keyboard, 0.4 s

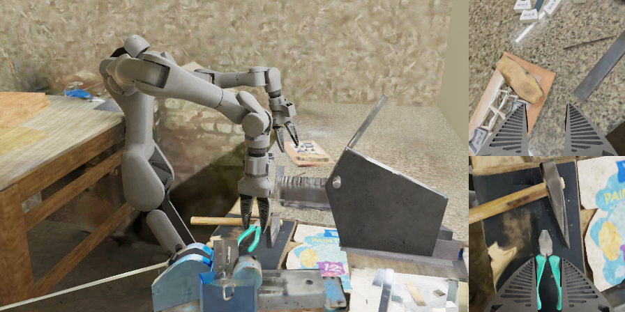R 64 739 1380, -1 100 -3, 91 0 -41, 46. L 252 737 2146, 29 95 -8, -81 20 -56, 74. Camera 812, 0 34 94, 100 0 0

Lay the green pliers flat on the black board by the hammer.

R> a28 f26 s6 e10 x45 L> a45 w8 i12 e15 j11
